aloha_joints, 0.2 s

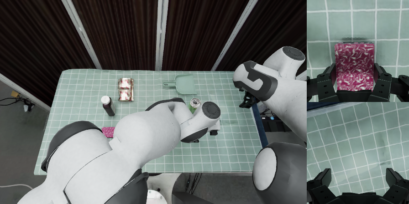R joints -4 17 -18 -118 7 134 31, 547 -457 159, 0 0 -100, -98 20 0, 85. L joints -36 35 -14 -112 14 146 -14, 401 -224 31, 1 -1 -100, -100 -1 -1, 54. Camera 183 -11 888, 41 -1 -91, 2 -100 2
[-0.621, 0.614, -0.249, -1.947, 0.249, 2.544, -0.252, 0.63, -0.064, 0.290, -0.309, -2.064, 0.120, 2.334, 0.543, 1.00]

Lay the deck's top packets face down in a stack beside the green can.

[-0.637, 0.653, -0.238, -1.901, 0.256, 2.523, -0.265, 0.16, -0.064, 0.289, -0.309, -2.064, 0.120, 2.334, 0.543, 0.99]
